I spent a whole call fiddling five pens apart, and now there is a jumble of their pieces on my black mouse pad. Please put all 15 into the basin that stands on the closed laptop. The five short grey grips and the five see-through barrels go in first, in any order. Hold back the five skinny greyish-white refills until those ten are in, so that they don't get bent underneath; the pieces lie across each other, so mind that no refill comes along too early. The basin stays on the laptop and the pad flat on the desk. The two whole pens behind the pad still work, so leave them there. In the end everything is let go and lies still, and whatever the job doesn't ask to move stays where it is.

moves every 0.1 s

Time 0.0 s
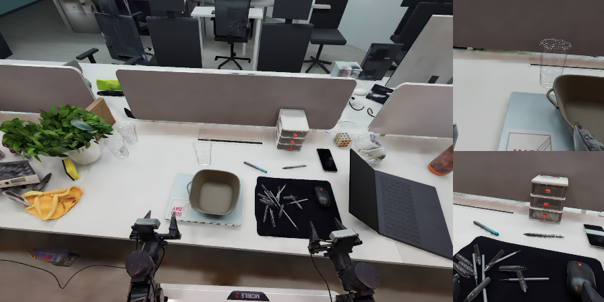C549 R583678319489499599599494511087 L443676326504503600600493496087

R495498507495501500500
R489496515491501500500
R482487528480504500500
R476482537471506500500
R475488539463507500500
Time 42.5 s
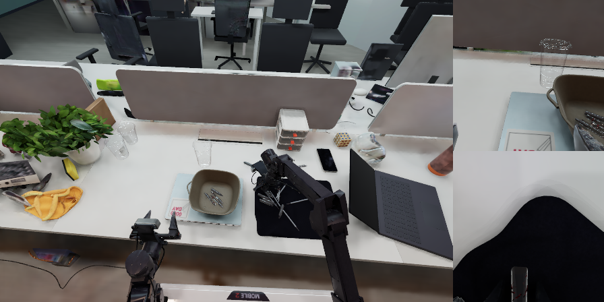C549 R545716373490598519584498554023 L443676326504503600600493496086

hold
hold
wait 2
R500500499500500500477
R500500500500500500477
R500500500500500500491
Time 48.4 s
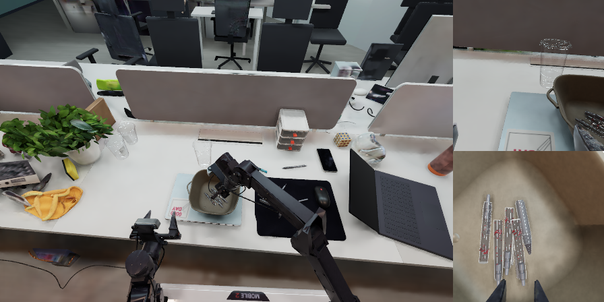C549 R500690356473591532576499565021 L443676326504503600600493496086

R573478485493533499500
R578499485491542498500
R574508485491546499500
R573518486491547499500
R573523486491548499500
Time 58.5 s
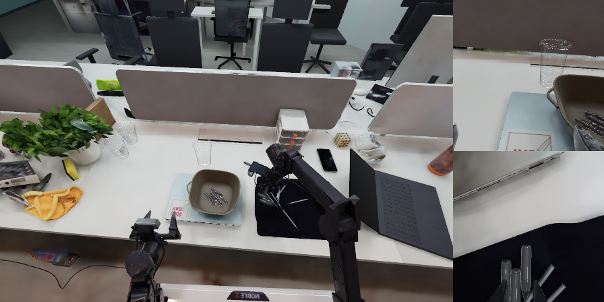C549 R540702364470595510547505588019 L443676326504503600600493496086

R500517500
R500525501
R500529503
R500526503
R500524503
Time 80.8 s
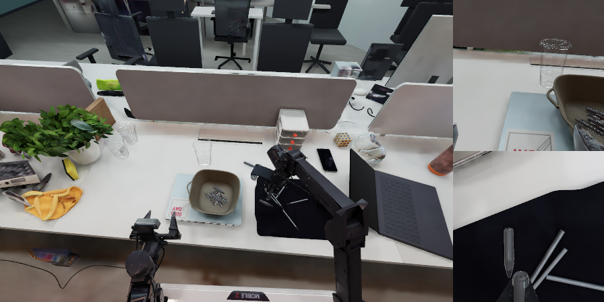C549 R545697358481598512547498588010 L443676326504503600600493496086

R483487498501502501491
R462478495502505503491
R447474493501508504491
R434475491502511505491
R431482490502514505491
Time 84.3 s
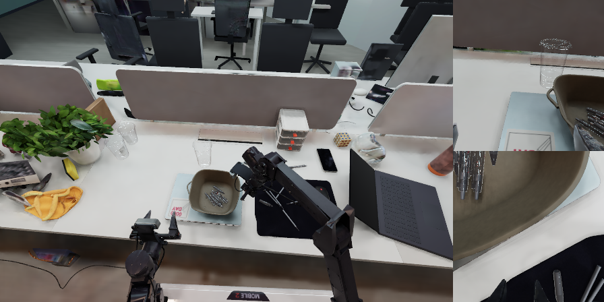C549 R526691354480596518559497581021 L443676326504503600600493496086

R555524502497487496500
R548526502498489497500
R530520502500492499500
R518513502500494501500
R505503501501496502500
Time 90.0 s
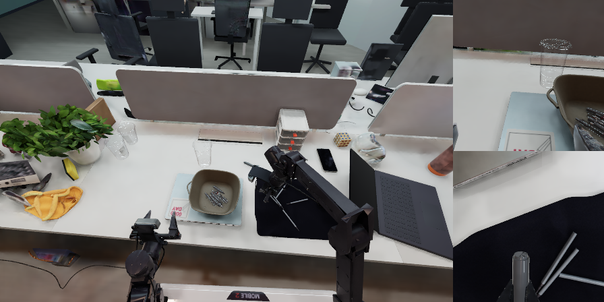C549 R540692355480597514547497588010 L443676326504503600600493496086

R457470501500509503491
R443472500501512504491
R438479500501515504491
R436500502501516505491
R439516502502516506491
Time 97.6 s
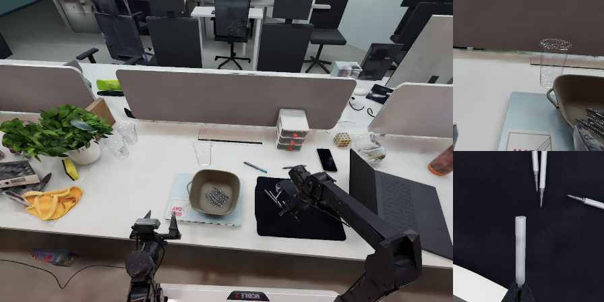C549 R565697335495599513588498548005 L443676326504503600600493496086

hold
hold
R493492502501500501496
R485485504501501502496
R464474508501504504496
R449467511500506505496
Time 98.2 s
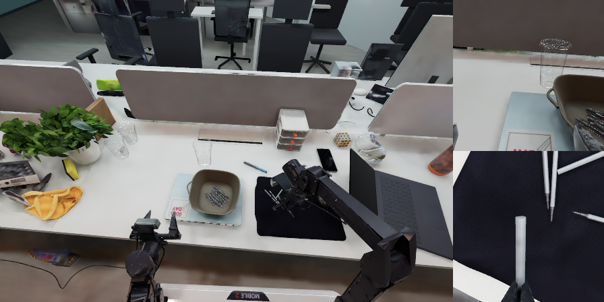C549 R555689339493598516589499546005 L443676326504503600600493496086

R436467513501509508496
R432471513500511509496
R428481514500512509496
R427488515500513509496
R428502516500513509496
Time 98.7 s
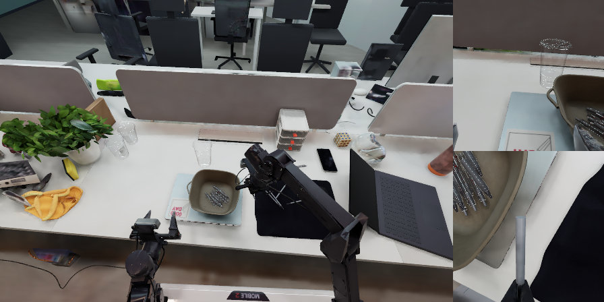C549 R520679349482596522594510533005 L443676326504503600600493496086

R429513518500512509496
R438531516500510506496
R448543513500508504496
R465544511501505502496
R477540510502503502496
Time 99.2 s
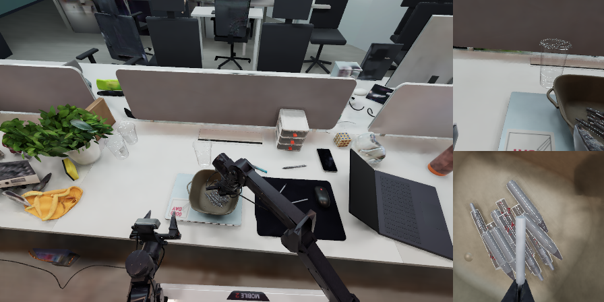C549 R495697355479595523596516522005 L443676326504503600600493496086

R488526510503501502496
R492516508503501502497
R495505505
R497498504
R498496503
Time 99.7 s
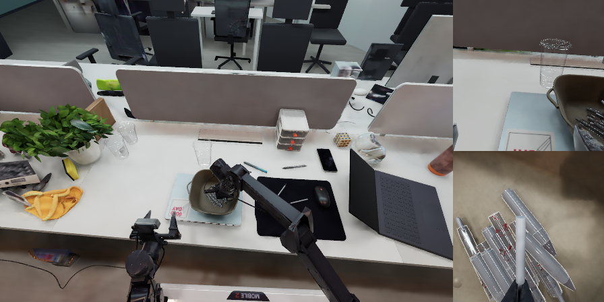C549 R493704356478594525596517521005 L443676326504503600600493496086

R499496502
R499496502
R499496502
R499495502
R499496502
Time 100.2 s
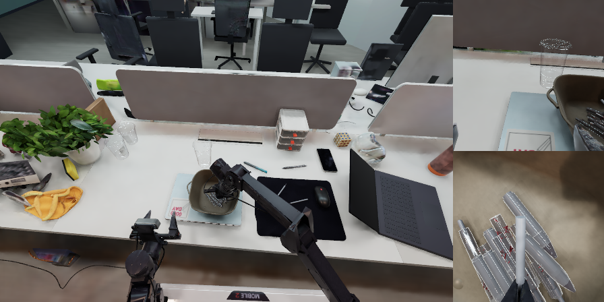C549 R493703357478594526596517521005 L443676326504503600600493496086

R499498501
hold
hold
hold
R500500500499500500514
R500500500499500500514
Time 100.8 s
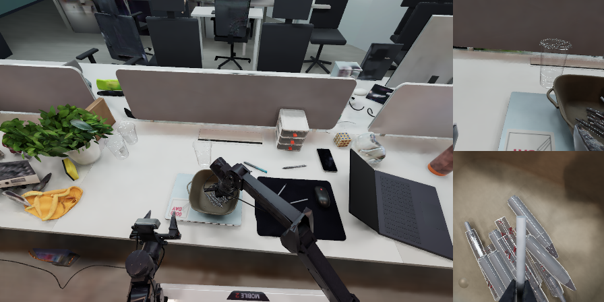C549 R492701357477594527596518521012 L443676326504503600600493496086

R503494500499500500510
R506488499
R522469504499502500500
R536457507499504500500
R555459509497513498500
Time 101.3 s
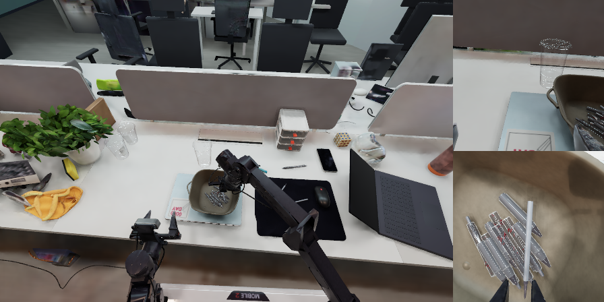C549 R498693358478594526597518518017 L443676326504503600600493496086

R568466513496520497500
R574484515493527495500
R576498515490531493500
R574510513490532493500
R574518512490533494500
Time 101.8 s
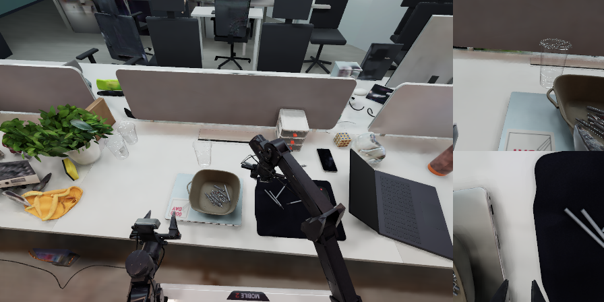C549 R536686365498598519595508470017 L443676326504503600600493496086

R569527514493531495500
R564531516495528496500
R551540515497521497500
R541546512499515498500
R523540509501507499500
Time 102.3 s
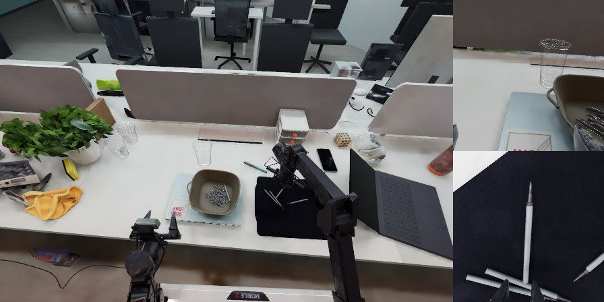C549 R561704369509599508579497439017 L443676326504503600600493496086

R511530509503502500500
R503520507
R502516505
R502510504
R502507502
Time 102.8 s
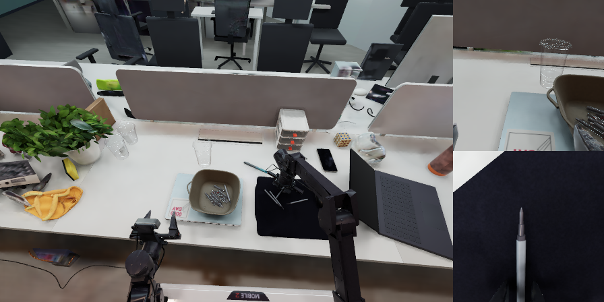C549 R564716371509599510578499437017 L443676326504503600600493496086

R502503501
R502501501
R502500501
R502500501
R502500501
R502500501
hold
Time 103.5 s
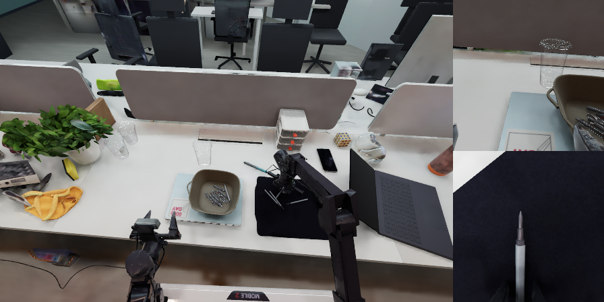C549 R564717371509599510578499437017 L443676326504503600600493496086

hold
hold
R501500500499500500483
R500500500499500500483
R500501499499500500495
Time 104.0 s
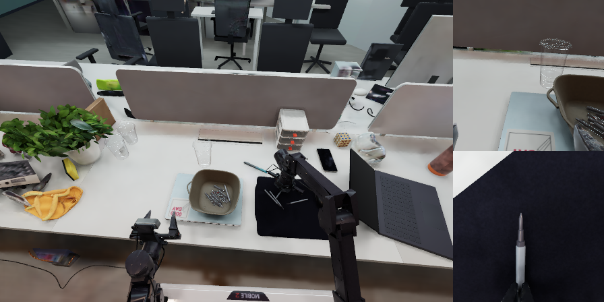C549 R565716371509599510578499437005 L443676326504503600600493496086

hold
R499493499
R499485499
R495466498
R492452497
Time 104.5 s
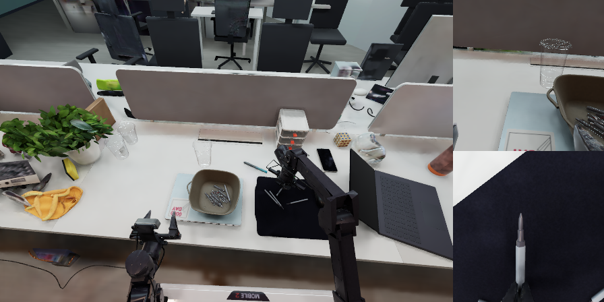C549 R564708372509599510578499438005 L443676326504503600600493496086

R490457495
R491470492
R496489493
R499497496
hold
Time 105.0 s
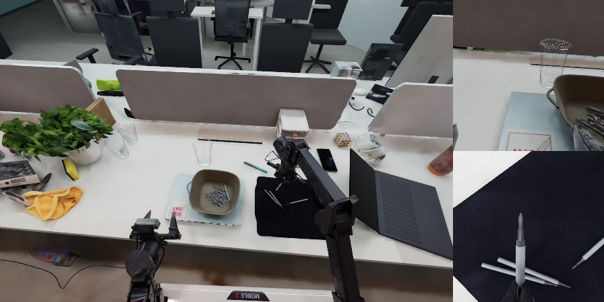C549 R561697370509599510579499439005 L443676326504503600600493496086

hold
hold
hold
hold
hold
R493495498501499500496
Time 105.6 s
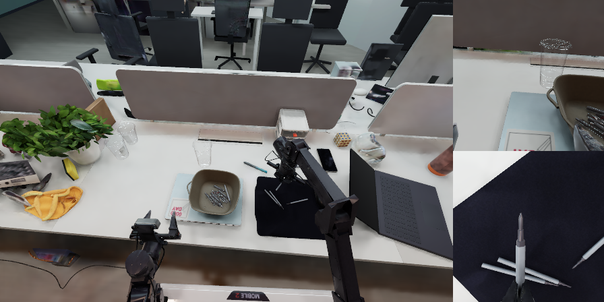C549 R561697370509599510578499438005 L443676326504503600600493496086

R485490496501497501496
R465480491502489502496
R449474486503482503496
R436474481504474504496
R432478479505469505496
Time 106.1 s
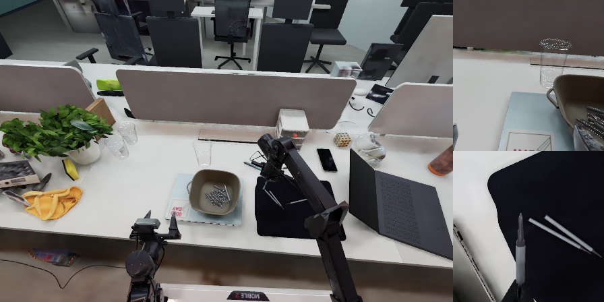C549 R540686366502598518591506459005 L443676326504503600600493496086

R431485480506467505497
R429490481507466506496
R428502481508467506496
R428510482508468506497
R435520488507475506496
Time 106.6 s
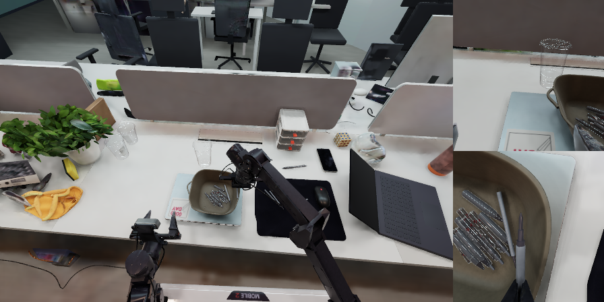C549 R507687357484596525599515509005 L443676326504503600600493496086

R444529491505482504497
R463538495501490501497
R475536497499495500496
R486523500
R491514501
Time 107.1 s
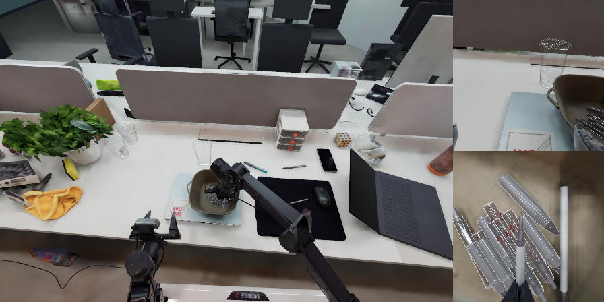C549 R494703355482596522597514520005 L443676326504503600600493496086

R493504501502499503497
R494498501502499503497
R495492501502499503496
R496493500
R496493500
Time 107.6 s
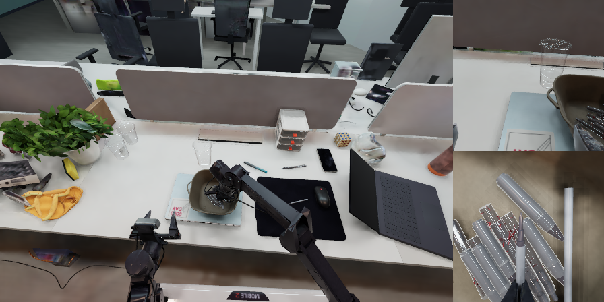C549 R494705355481595523597514521005 L443676326504503600600493496086

R496493500
R496494499
R498497499
R499498500
hold
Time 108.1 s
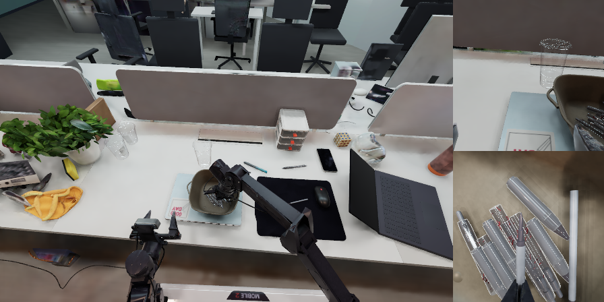C549 R493703355479595524596516521005 L443676326504503600600493496086

hold
hold
hold
R500500500500501500514
R500500500500501500514
R503491500500500500510
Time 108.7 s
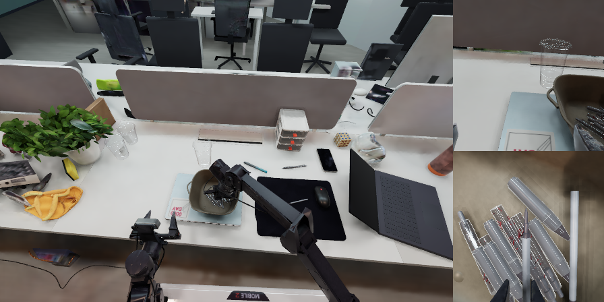C549 R493703355479595524596516521016 L443676326504503600600493496086

R507482500
R525467501500497499500
R542457500500493497500
R559458501502479496500
R571471502503467493500
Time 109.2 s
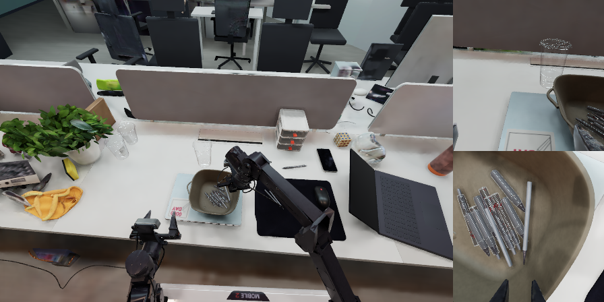C549 R510686355478595522592514536017 L443676326504503600600493496086

R572487502503458492500
R569496502503453492500
R562503499503450492500
R560507498503450492500
R561513498503450492500
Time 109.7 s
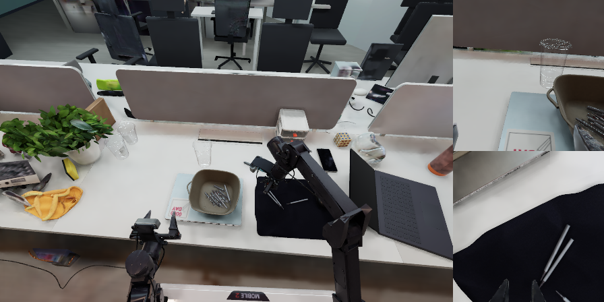C549 R545685356479597509549502587017 L443676326504503600600493496086

R561517499503450492500
R563525500503451492500
R565532500503452492500
R559541502502463494500
R551548503502473496500
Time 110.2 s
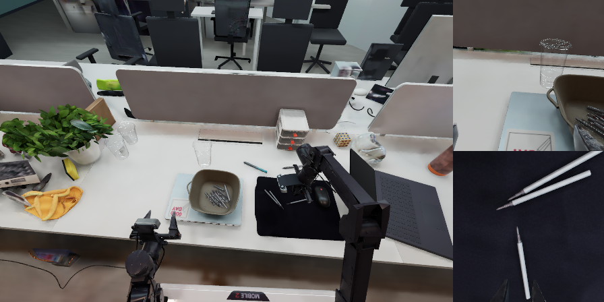C549 R574697356485599499490499599017 L443676326504503600600493496086

R531544503502484498500
R517537503502492499500
R505529503501497500500
R503525501
R501518499
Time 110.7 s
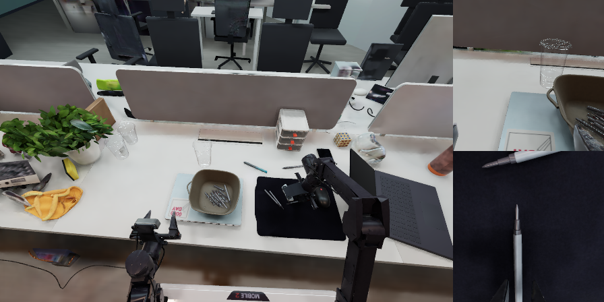C549 R583714357487599501477496597017 L443676326504503600600493496086

R500513498
R500509497
R500507496
R500505496
R500505496
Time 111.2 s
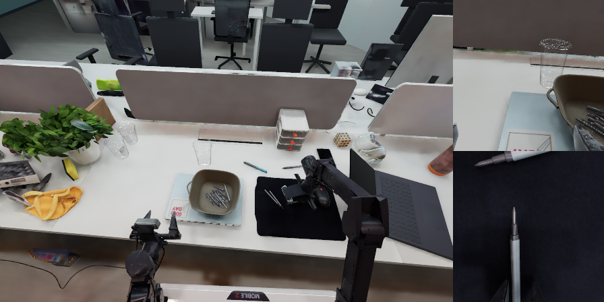C549 R583715357487599501477496597017 L443676326504503600600493496086

R500504496
R500504497
R500504497
R500502497
hold
hold
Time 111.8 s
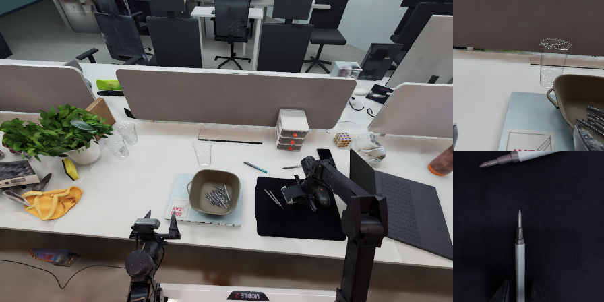C549 R583716356487599499477498597017 L443676326504503600600493496086

hold
hold
R500500500500500500483
R500500501500500500483
R500500500500500500495
hold
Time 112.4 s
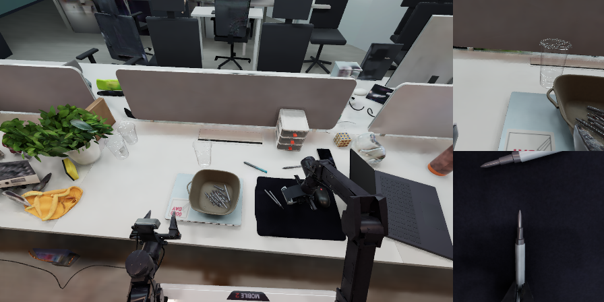C549 R583716356487599499477498597005 L443676326504503600600493496086

R500492501
R499484500
R496466500
R492450499
R491453498
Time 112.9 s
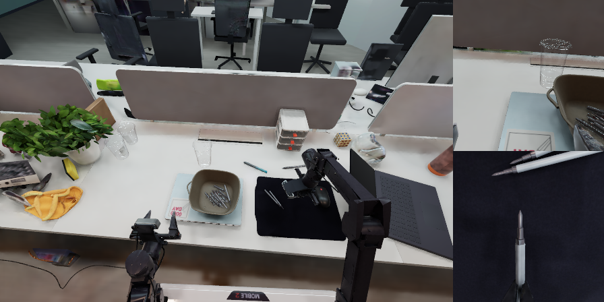C549 R581703357487599500475497597005 L443676326504503600600493496086

R491467495
R495485495
R498494498
R501498499
R501498501
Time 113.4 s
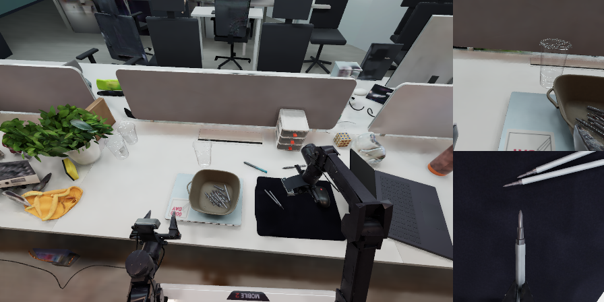C549 R579698356487599499475498597005 L443676326504503600600493496086

R501498501
R501498501
hold
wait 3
R494492499
R487485498500501501496
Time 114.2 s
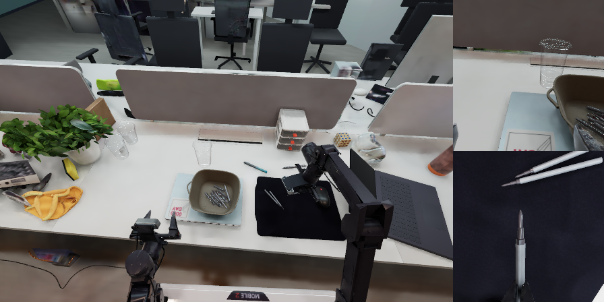C549 R578695356487599500477497597005 L443676326504503600600493496086

R469471496501503502496
R455461493502506503496
R442458491502508504496
R437461489501511505496
R433469489503512507496
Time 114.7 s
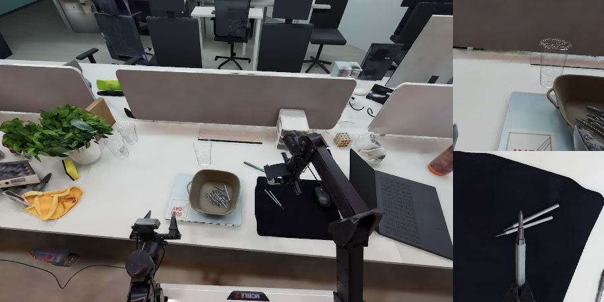C549 R554676355483598509486489598005 L443676326504503600600493496086

R431475489505513508496
R428483492505514509496
R426489494505515508496
R427503495505514508496
R428513494504513508496
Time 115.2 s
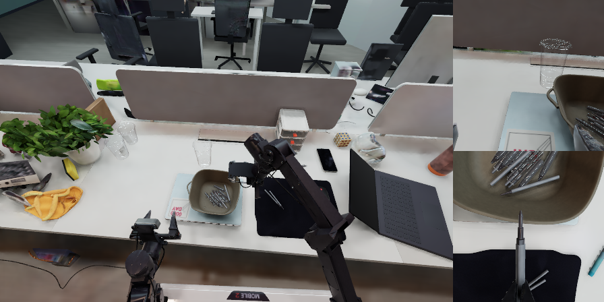C549 R522670352475595520504480598005 L443676326504503600600493496086

R431527499503512506496
R435538501502512504496
R450551500499509501496
R460555501499506500496
R473548504500504499496
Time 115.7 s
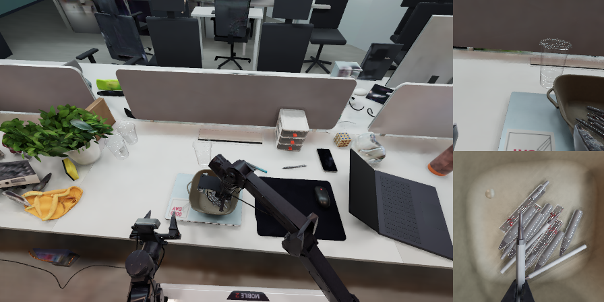C549 R495690350475594524518480596005 L443676326504503600600493496086

R481543504500502499496
R488528503
R491518504
R494508504
R495501502
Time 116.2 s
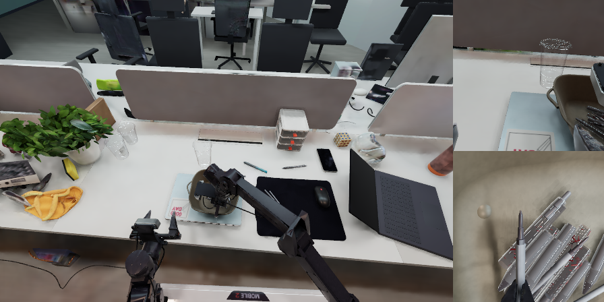C549 R491704350478595523519482596005 L443676326504503600600493496086

R496498502
R497498502
R497498502
R497498501
R497498501
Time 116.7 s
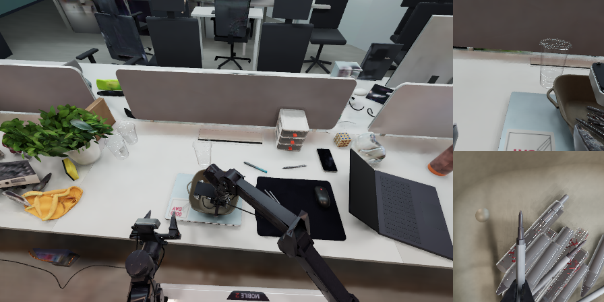C549 R490704351477594523519481596005 L443676326504503600600493496086

R498498501
R499497501
hold
hold
hold
R501500499499500499514
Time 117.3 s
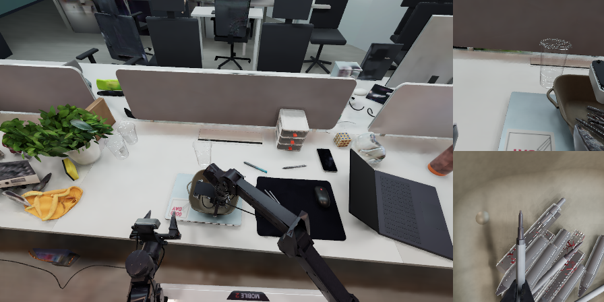C549 R490703351476594524520480596005 L443676326504503600600493496086

R500500500499500499508
R503494500
R506488500
R519470504500503500500
R533460507499505501500
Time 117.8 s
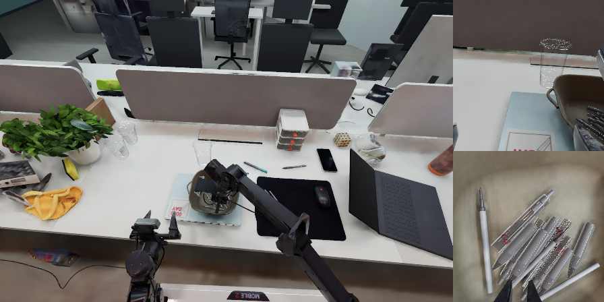C549 R492698351477594524520481596013 L443676326504503600600493496086

R551463513496513500500
R563470517493520500500
R570491518490526499500
R570503517489530499500
R564513517491531500500
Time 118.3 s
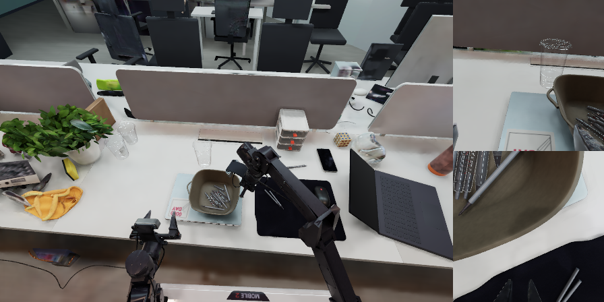C549 R522688358487597519551490585013 L443676326504503600600493496086

R561519518492530501500
R555524518494526502500
R549526517495522502500
R531519513497514502500
R518512509499508502500
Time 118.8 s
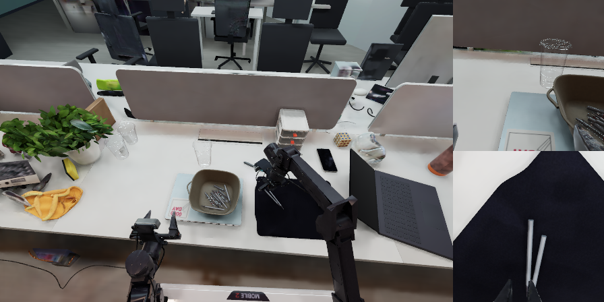C549 R549700363495599512581497559013 L443676326504503600600493496086

R505504504500502502500
hold
R498496502
R498496501
R498496501
